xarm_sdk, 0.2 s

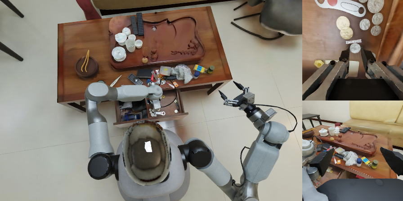R 297 -443 608, 89 38 -25, 40 -92 2, 92. L 361 -79 153, 0 0 -100, -8 100 0, 24. Camera 71 -14 1398, 25 -4 -97, -14 -99 0
right.set_servo_cartesian([297.2, -443.4, 608.0, 174.5, -75.6, 28.7])
right.set_gripper_position(850)
left.set_servo_cartesian([361.0, -79.1, 153.0, -179.8, 0.0, -175.5])
left.set_gripper_position(218)

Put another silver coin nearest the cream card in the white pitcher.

left.set_servo_cartesian([361.2, -80.2, 161.1, -179.8, 0.0, -175.5])
left.set_gripper_position(82)
